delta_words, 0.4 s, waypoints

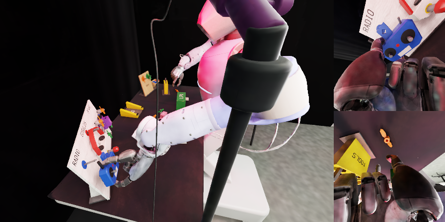R 77 525 1202, -22 97 -8, 80 22 56, 34, tips -53 -67 200, -49 -109 200, -28 -75 101, -8 -76 93, 11 -84 84. L -195 453 311, -95 27 14, 25 96 -14, 72, tips -57 55 198, -58 142 197, -28 79 96, -7 80 91, 13 87 82. Camera 597, 0 55 83, 100 0 0

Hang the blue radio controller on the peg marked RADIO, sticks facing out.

R right 2 down 3 away 4 tipaway 2 ccw 1 tipright 1 open 2i500500500m500500500 L left 1 up 1 tipaway 1 ccw 1 close 10t500500500
